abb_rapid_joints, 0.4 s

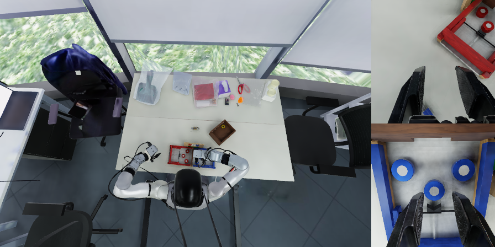R joints -89 -67 89 -33 63 54 20, 207 -94 32, 2 25 -97, 100 -6 0, 33. L joints -24 122 -58 -26 -75 -11 -26, 221 202 91, 45 -54 -71, -76 -65 1, 37. Camera 70 26 1122, 32 0 -95, 5 -100 1
T_ROB_R: MoveAbsJ [-88.7,-67.1,89.3,-32.8,63.4,54.1,19.6], vmax, fine, tool0;
T_ROB_R: g_MoveTo 33.1;
T_ROB_L: MoveAbsJ [-24.2,121.9,-58.1,-26.3,-75.4,-10.7,-26.4], vmax, fine, tool0;
T_ROB_L: g_MoveTo 36.8;

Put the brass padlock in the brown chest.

T_ROB_R: MoveAbsJ [-100.2,-77.8,80.3,-47.1,75.4,60.5,14.0], vmax, fine, tool0;
T_ROB_R: g_MoveTo 43.1;
T_ROB_L: g_MoveTo 37.7;
